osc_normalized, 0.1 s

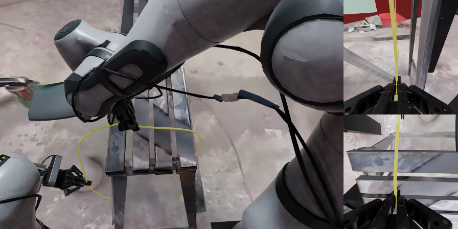R 325 46 983, -2 -31 -95, 100 0 -2, 6. L 329 280 581, -2 -88 -47, -100 4 -3, 6. Camera -128 -18 1605, 62 -7 -78, -7 -100 3

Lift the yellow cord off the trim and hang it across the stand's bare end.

[0.000, 0.001, -0.002, 0.004, 0.004, -0.001, 0.99, -0.001, -0.013, -0.021, -0.007, 0.002, 0.002, 0.99]
